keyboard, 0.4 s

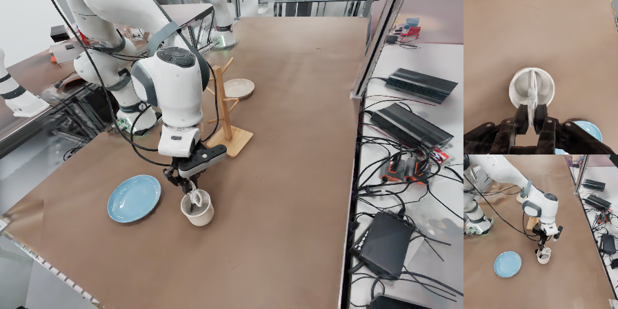R -185 493 323, -19 97 -14, -73 -24 -65, 6. Camera 644, -9 75 66, 99 12 0

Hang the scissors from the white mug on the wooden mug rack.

> a6 r1 s5 x6
